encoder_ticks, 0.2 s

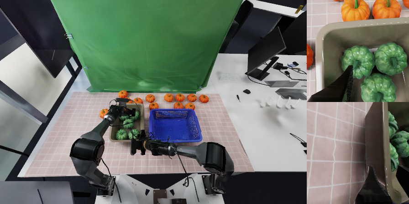R joints 68 107 -69 -44 20 6, 224 136 85, 44 51 -74, 85 3 52, 41. L joints -11 97 -67 2 33 -9, 421 225 115, 52 -6 -85, -7 -100 3, 94. Camera -68 57 852, 62 -3 -78, -1 -100 3
2823,3271,1265,1543,2271,2114,41,1924,3149,1286,2075,2422,1949,94

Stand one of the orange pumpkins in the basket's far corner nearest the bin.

2830,3243,1279,1552,2280,2096,42,1951,3216,1179,2087,2466,1944,95
